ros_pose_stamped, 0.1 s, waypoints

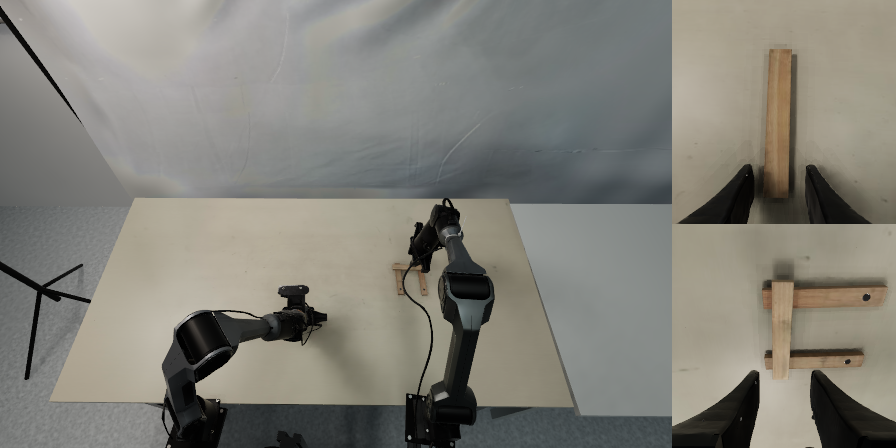R 425 -283 78, -1 20 -98, -100 2 2, 38. L 272 66 19, 46 1 -89, 1 -100 -1, 36. Camera -99 -50 1043, 56 1 -83, 0 -100 -1
right_pose: {position: {x: 0.4252, y: -0.2834, z: 0.0783}, orientation: {x: -0.696, y: 0.710, z: 0.077, w: 0.067}}
right_gripper: {position: 0.0375}
left_pose: {position: {x: 0.2718, y: 0.0663, z: 0.0193}, orientation: {x: -0.972, y: -0.005, z: -0.234, w: 0.006}}
left_gripper: {position: 0.0359}

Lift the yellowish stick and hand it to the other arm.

right_pose: {position: {x: 0.4252, y: -0.2834, z: 0.0783}, orientation: {x: -0.697, y: 0.710, z: 0.079, w: 0.066}}
right_gripper: {position: 0.0382}
left_pose: {position: {x: 0.2708, y: 0.0675, z: 0.0113}, orientation: {x: -0.972, y: 0.002, z: -0.233, w: 0.016}}
left_gripper: {position: 0.0354}
